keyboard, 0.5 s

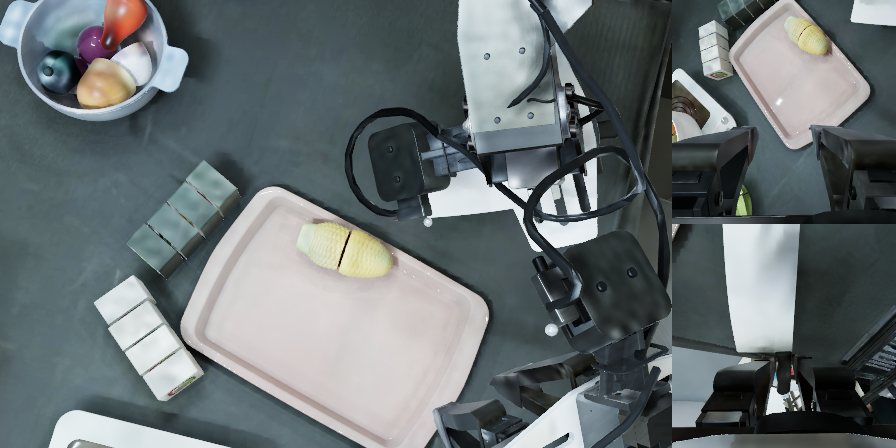R 178 629 211, 33 91 25, -21 -19 96, 14. L 92 553 16, -48 82 30, 85 35 40, 38. Camera 717, 1 97 23, 100 -1 0

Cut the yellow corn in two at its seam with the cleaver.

R> a38 r1 s38 i16 e23 l4 x14 L> a8 f13 w5 x1
